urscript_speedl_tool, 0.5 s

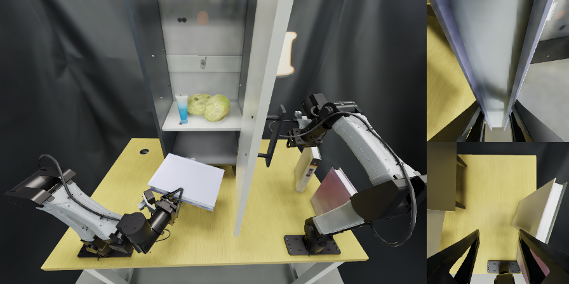R 355 431 535, -2 89 46, 100 0 4, 66. L -119 512 347, 45 -1 89, 12 -99 -8, 36. Camera 723, 0 61 79, 100 0 0

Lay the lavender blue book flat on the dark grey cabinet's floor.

speedl(in_tool([0.015, 0.099, 0.020, -0.15, 0.02, 0.28]), a=5) # right
rq_move(83) # right
speedl(in_tool([0.019, 0.008, 0.054, 0.00, 0.14, -0.29]), a=5) # left
rq_move(255) # left
